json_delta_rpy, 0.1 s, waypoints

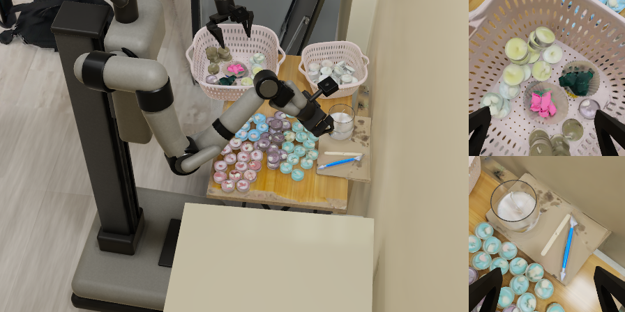R 546 20 186, 50 42 -76, 66 -75 2, 78. L 247 325 157, 35 -37 -86, -75 -67 -1, 89. Base. Camera 561 -1401 1782, -11 61 -78, 98 18 0

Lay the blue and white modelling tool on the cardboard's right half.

{"right": {"position": {"x": -1.3, "y": 1.2, "z": -1.2}, "rotation": {"roll": -0.1, "pitch": -0.3, "yaw": -0.2}, "grip": 0.88}, "left": {"position": {"x": -0.1, "y": -0.1, "z": 0.8}, "rotation": {"roll": -0.2, "pitch": 0.6, "yaw": 0.0}, "grip": 1.00}}
